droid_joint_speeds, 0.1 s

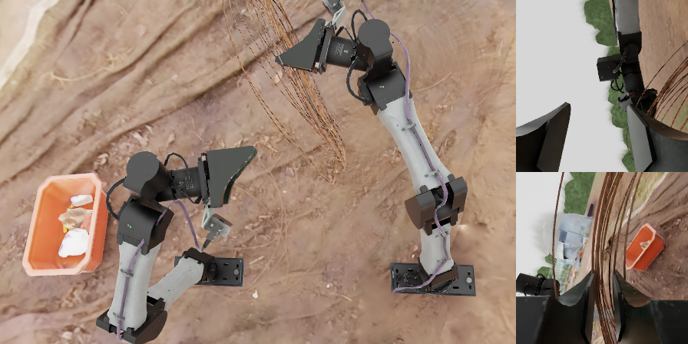R joints 24 118 124 -2 -51 73, 429 45 770, 26 96 5, 34 -5 -94, 18. L joints -19 60 88 -35 62 112, 198 95 834, 15 -99 -6, 26 10 -96, 61. Camera -33 -64 1575, 25 18 -95, 4 -98 -18

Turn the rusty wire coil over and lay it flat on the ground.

[0.26, 0.04, -0.01, -0.23, 0.16, -0.36, 1.00, 0.00, 0.00, 0.00, 0.00, 0.00, 0.00, 0.30]
